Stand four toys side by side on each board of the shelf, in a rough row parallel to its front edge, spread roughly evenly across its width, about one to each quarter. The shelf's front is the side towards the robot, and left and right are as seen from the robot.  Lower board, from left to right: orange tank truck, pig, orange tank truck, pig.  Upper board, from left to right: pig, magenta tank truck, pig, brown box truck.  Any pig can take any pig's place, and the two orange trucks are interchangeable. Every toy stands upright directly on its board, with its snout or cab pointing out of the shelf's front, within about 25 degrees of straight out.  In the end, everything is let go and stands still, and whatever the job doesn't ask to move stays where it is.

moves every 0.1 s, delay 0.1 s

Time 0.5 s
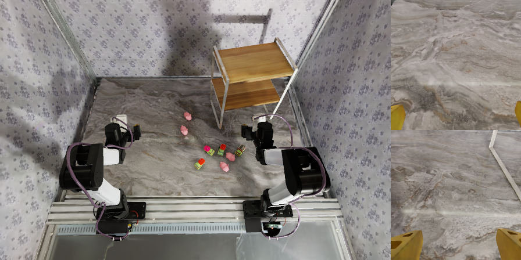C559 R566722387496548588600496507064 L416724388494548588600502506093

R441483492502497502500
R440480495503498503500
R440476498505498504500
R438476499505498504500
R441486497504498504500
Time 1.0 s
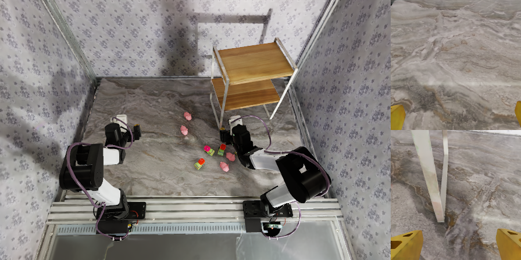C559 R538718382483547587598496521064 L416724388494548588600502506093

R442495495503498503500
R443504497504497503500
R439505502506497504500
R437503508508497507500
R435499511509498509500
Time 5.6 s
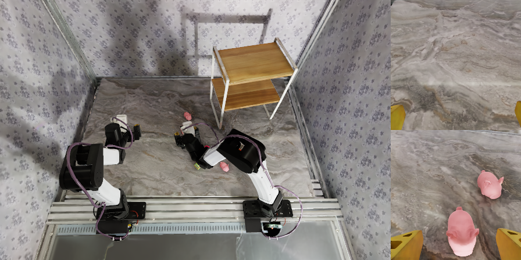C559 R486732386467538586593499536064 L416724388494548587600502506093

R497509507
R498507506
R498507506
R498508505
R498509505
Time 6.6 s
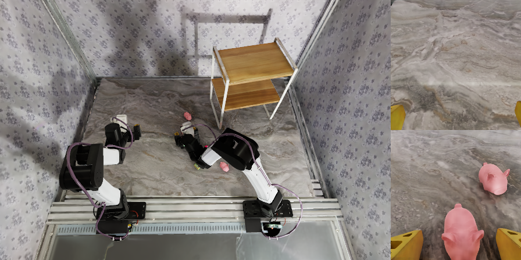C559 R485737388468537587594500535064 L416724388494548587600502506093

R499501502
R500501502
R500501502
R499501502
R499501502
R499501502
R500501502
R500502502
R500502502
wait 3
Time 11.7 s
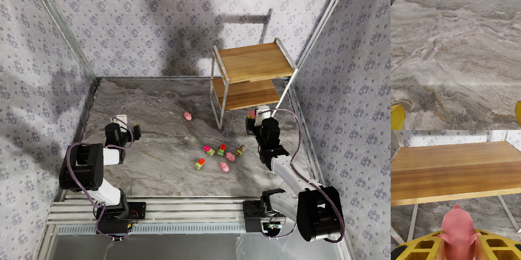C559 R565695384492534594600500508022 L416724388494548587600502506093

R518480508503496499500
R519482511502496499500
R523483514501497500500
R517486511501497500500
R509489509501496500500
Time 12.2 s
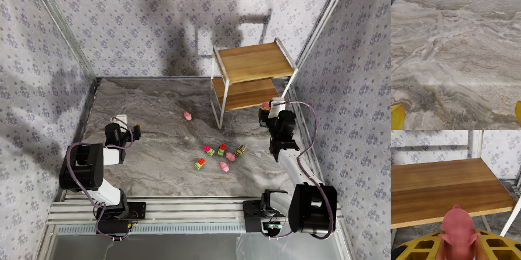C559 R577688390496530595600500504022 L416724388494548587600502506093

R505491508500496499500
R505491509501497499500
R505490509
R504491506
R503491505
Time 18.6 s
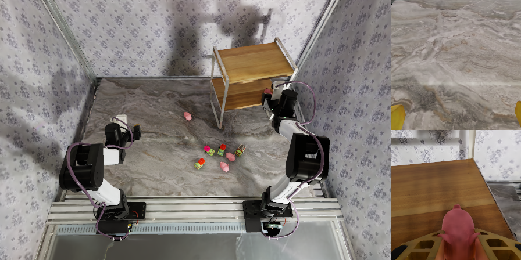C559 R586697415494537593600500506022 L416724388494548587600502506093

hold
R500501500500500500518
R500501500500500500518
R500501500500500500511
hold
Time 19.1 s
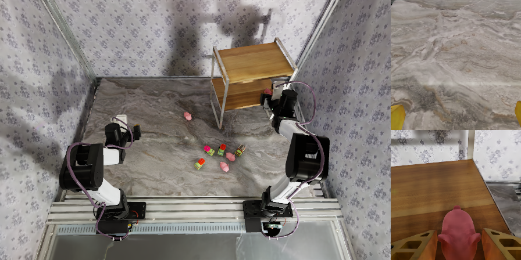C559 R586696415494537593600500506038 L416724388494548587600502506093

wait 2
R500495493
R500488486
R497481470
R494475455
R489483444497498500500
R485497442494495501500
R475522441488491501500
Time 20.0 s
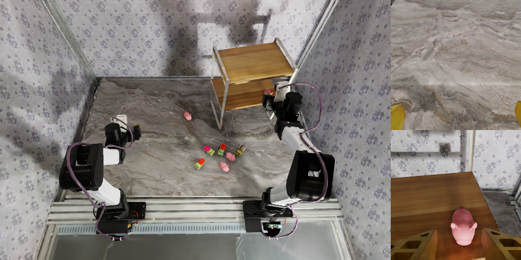C559 R584685405495531595600498506038 L416724388494548587600502506093

R467539438484488501500
R458549435483483500500
R454550434483480500500
R453549434483479499500
R453549434482478498500
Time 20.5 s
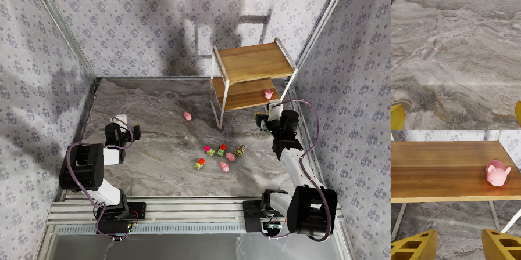C559 R573694383483542589598497520038 L416724388494548587600502506093

R453550432481478497500
R455552431481478497500
R456553430481478496500
R458554429480480496500
R461553430481482495500
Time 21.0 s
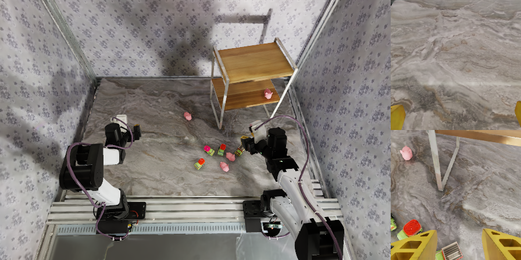C559 R554707361463555575588496547038 L416724388494548587600502506093

R467553432482486494500
R478550441484492494500
R486545450485497494500
R496537465488503495500
R502531475490506496500
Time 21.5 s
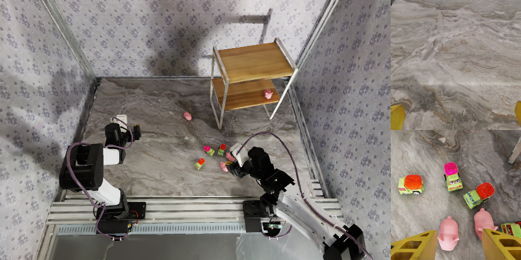C559 R537718339448564556572497570038 L416724388494548587600502506093

R509524486492508497500
R512518493493508498500
R512515495494507498500
R511515494494506498500
R510515494494505498500
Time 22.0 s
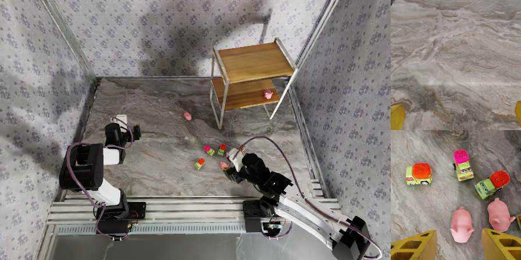C559 R536721336450566555573498568038 L416724388494548587600502506093

R510515493494504498500
R509515493494503498500
R509515493494503498500
R509515493494503498500
R509515492494503498500
R509515492494503498500
R509515492494503498500
R509515493494503498500
R509514493494503498500
R507513493495502498500
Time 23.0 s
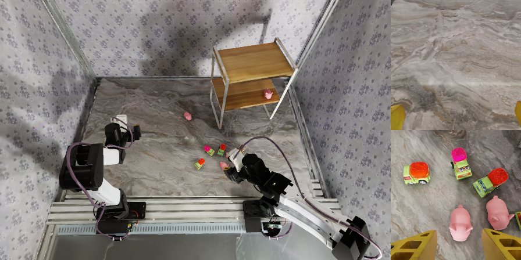C559 R536722335451567555574499567038 L416724388494548587600502506093

R506511494496502498500
R506510495496502499500
R507510495496502499500
R506510495496502498500
R505510494496502498500
R505511495496502498500
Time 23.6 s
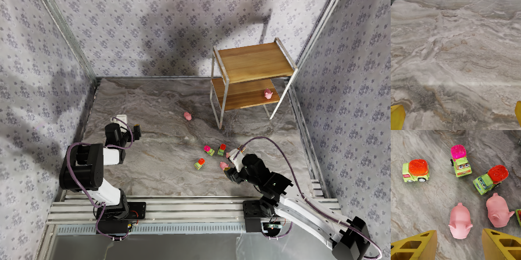C559 R537722335451568555574499567038 L416724388494548587600502506093

R506510496496502499500
R506510495496502499500
R506510495496501498500
R505510494496501498500
R501517500496500499507
R496523506497499499507
R494528509497499499500
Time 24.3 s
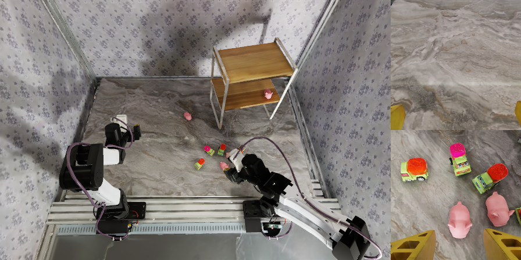C559 R537724336453569555575499566043 L416724388494548587600502506093

R491523509
R488513510502496504500
R488507509504496505500
R490505508504496505500
R492502504503496504500
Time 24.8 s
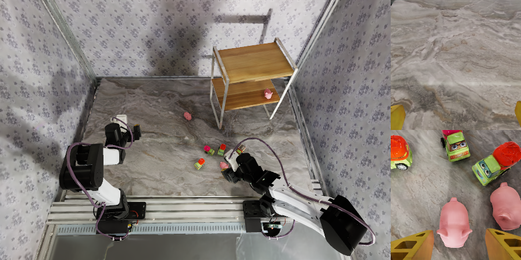C559 R536734339456573552576499565045 L416724388494548587600502506093

R493503502502497504500
R494505501501497503500
R496509499500497502500
R497511498500497502500
R497509498500497502500
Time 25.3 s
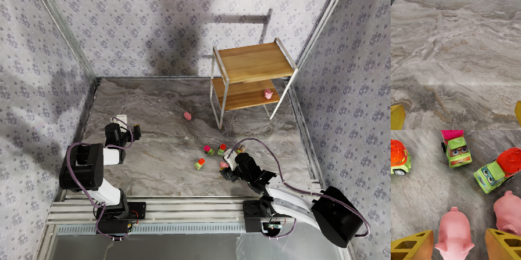C559 R535736340455572553575498566045 L416724388494548587600502506093

R497504498500498503500
R496500499501498503500
R498500498500498502500
R499502496
R500503495
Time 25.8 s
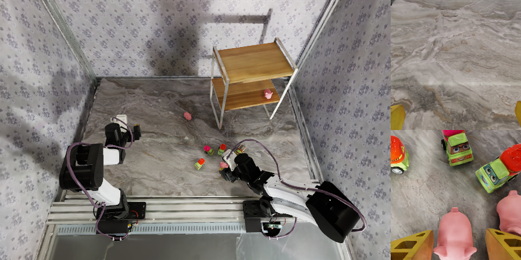C559 R534737341454571554575498566045 L416724388494548587600502506093

R500503495
R500503495
R500503496
R500503495
R500503496
R500503496
R500503496
R500503496
R500503496
R500503496
R500503496
R500503496
R500503497
R500501498
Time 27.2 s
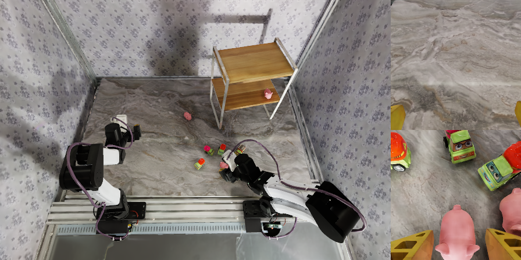C559 R534738340453571552574499567045 L416724388494548587600502506093

hold
hold
hold
R500499501501500501472
R500499501501500501472
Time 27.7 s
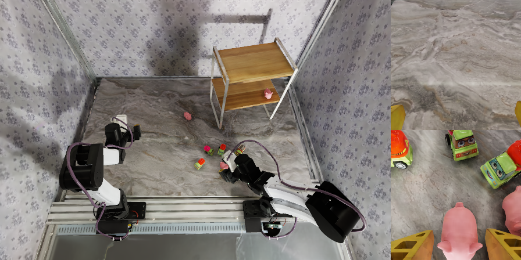C559 R534738339453571552574500567039 L416724388494548587600502506093

R500499501501500501484
hold
hold
hold
R501490500500500500506
R501481500
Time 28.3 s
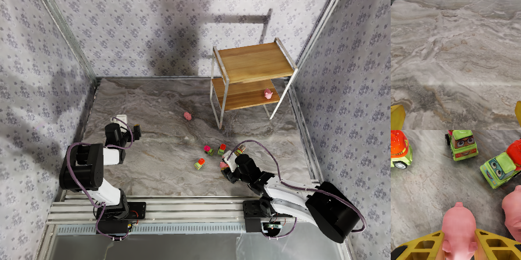C559 R534738340452571552574500567021 L416724388494548587600502506093

R504468502
R506458505498501498500
R509448512497503498500
R513445514496503497500
R516446517494504496500
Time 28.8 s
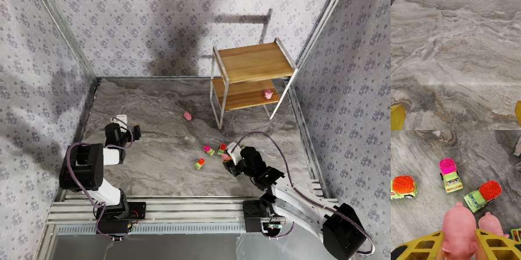C559 R535721345451565558576500565021 L416724388494548587600502506093

R516446518494504496500
R515447519494504496500
R514448520494505497500
R514448520494505497500
R513446521495506498500
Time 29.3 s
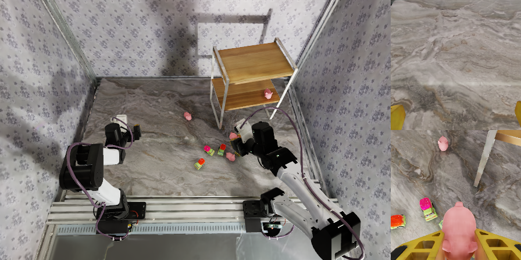C559 R541696357458566563583499556021 L416724388494548587600502506093

R513444522496506499500
R513443523496507499500
R514445523495507500500
R514445522495507500500
R514446522495507500500
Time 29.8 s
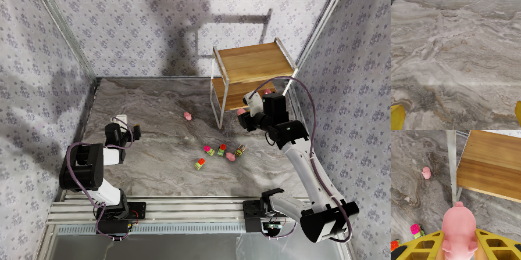C559 R547671370465564568588498547021 L416724388494548587600502506093

R513447521495507500500
R512450521494506500500
R512454521494506500500
R509466520493506500500
R505478519492505500500
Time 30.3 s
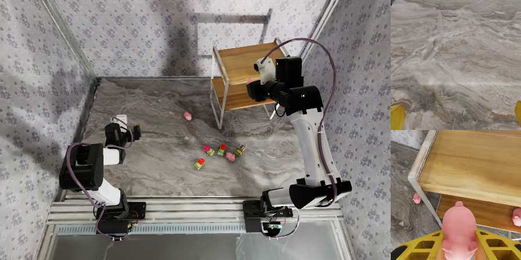C559 R551645384471562573592498539021 L416724388494548587600502506093

R502494512491503499500
R501503507492503499500
R502508502492503499500
R502505502494504500500
R502502502496504500500
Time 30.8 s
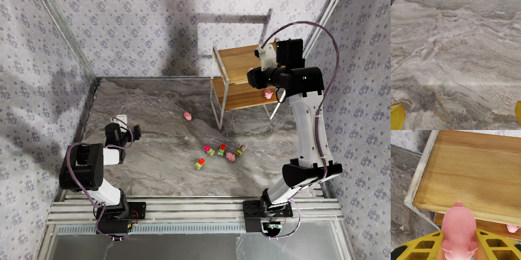C559 R551641389472565571592499538021 L416724388494548587600502506093

R502503501497504500500
R502503500497504500500
R502503501497503500500
R502503501497503500500
R502503501497504500500
R502503501497504500500
R502503501497504500500
R502503500497504500500
R502503501497503500500
R502503501497503500500
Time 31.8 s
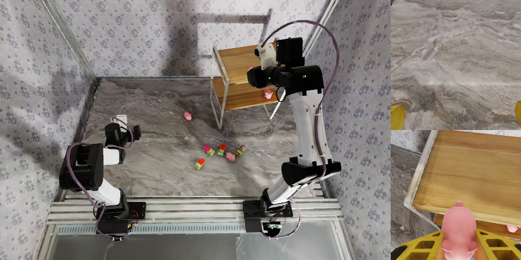C559 R551641390472566570593499538021 L416724388494548587600502506093

R502502501498503500500
R501502500498503500500
R502502500498503500500
R502502500498503500500
R503502500498503500500
R502502500498502500500
R502502500
R501502500
hold
R501502500
R501501500
R502501500
R502501500
R501501501
R501502501
R497503509
R493504518
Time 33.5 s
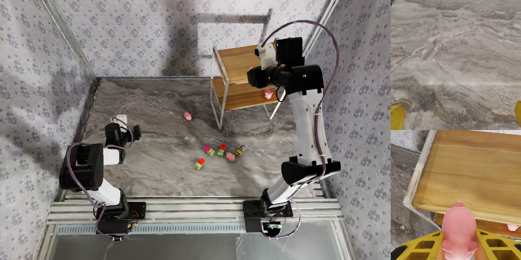C559 R551641390472566570593500537021 L416725388494548587600502506093

R488506529
R485509535498503500500
R482512535499503500500
R483512531499503500500
R488507523
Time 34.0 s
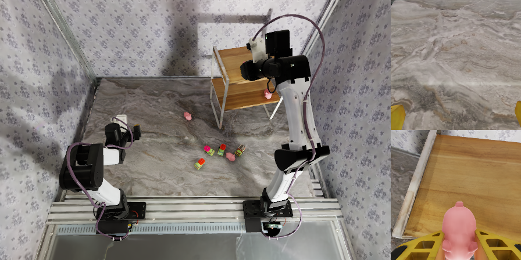C559 R546645401472568568593500537021 L416725388494548587600502506093

R491506518502503501500
R494507513503503501500
R494510511503503501500
R494509507502502500500
R495498504505502501500
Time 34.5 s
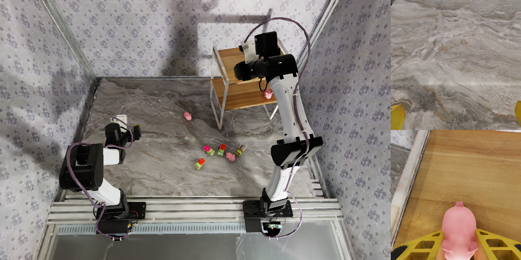C559 R543653407473571565593501537021 L416725388494548587600502506093

R497492502506502501500
R498494500505502501500
R498496500505502501500
R498499500504502501500
R498497500504502501500
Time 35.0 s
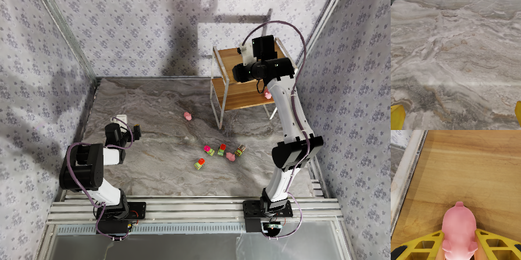C559 R543655408473569567593501537021 L416725388494548587600502506093

R498496500503502501500
R498496500502502501500
R498496499
R499496498
R499496498
R498496498
R499496498
R499496498
R499496498
R499497498
R499496498
R499497498
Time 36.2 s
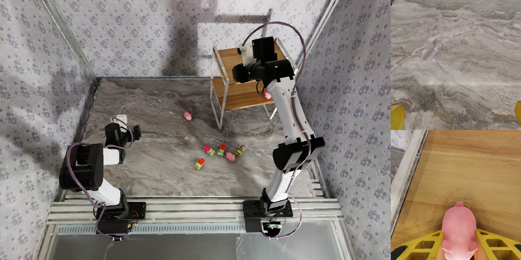C559 R542655408473568568593501536021 L416725388494548587600502506093

R499496498
R499496498
R499496498
R499496498
R499496498
R499496498
R499497499
R500498499
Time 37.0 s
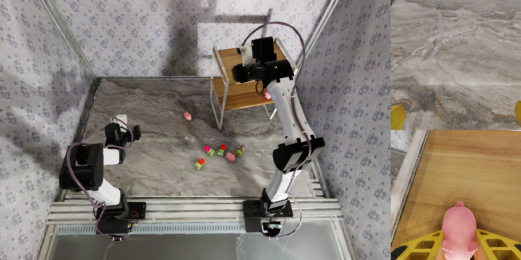C559 R542655408474568569594501535021 L416725388494548587600502506093

hold
hold
hold
hold
R501499500501500500518
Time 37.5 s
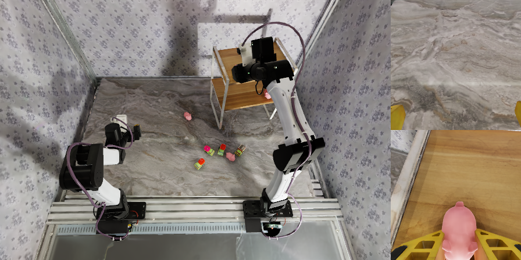C559 R542655408474568569594501535021 L416725388494548587600502506093

R501499500501500500518
R501499501500500500512
hold
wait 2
R502492497
R504485492
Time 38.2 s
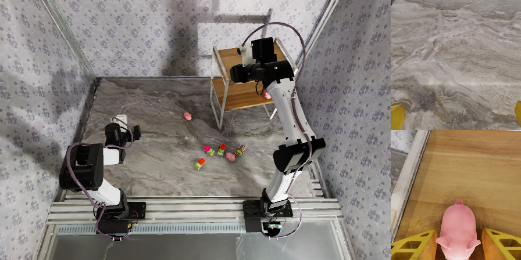C559 R542655407474567569594501535039 L416725388494548587600502506093

R510477481
R516475471
R521485463497502499500
R526491458497505498500
R524510459496508499500
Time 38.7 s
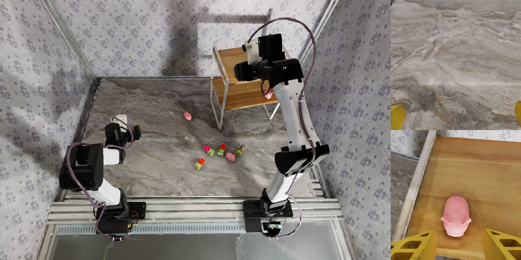C559 R545646401474565571594500534039 L416725388494548587600502506093

R519530463494511499500
R513552470493517499500
R507559478495521500500
R503558481498524500500
R504551485500527501500
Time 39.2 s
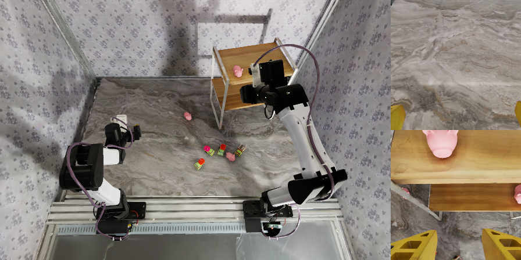C559 R551661383486573568598500519039 L416725388494548587600502506093

R506546487502530501500
R507546487502531502500
R508549486501532502500
R509550485501533502500
R509551483501533501500
